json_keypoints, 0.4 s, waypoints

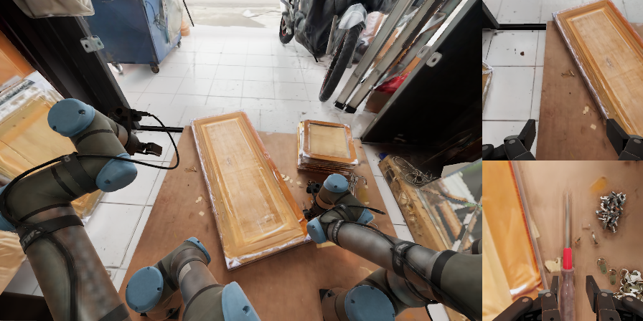R 353 -281 39, 0 -1 -100, 20 -98 1, 36. L 370 397 436, 49 0 -87, 2 -100 0, 87. Camera -60 40 954, 63 4 -77, 7 -100 0
{"right": {"points": [353.1, -280.4, 159.2, 347.4, -253.6, 39.1, 358.7, -308.8, 39.4]}, "left": {"points": [311.6, 397.1, 541.3, 370.8, 343.9, 436.8, 369.2, 451.1, 436.2]}}

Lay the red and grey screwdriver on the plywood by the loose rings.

{"right": {"points": [352.8, -280.7, 136.8, 347.0, -253.9, 16.6, 358.3, -309.1, 17.0]}}
